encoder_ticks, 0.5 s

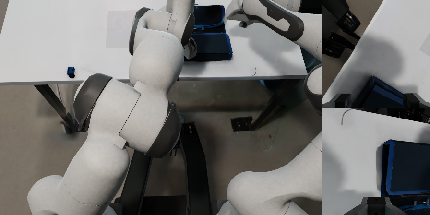R joints -44 53 50 -80 -29 118 -130, 721 -329 118, 3 21 -98, -3 98 21, 0. L joints -51 37 29 -94 -19 130 -92, 629 -50 122, 8 0 -100, 85 53 7, 59. Camera -18 29 986, 40 -1 -91, -3 -100 0
1546,2656,2620,1134,1713,3386,564,0,1472,2464,2384,976,1831,3522,1003,59

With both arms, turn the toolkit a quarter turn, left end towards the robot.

1548,2656,2617,1135,1711,3386,565,0,1470,2458,2385,969,1835,3526,1004,60
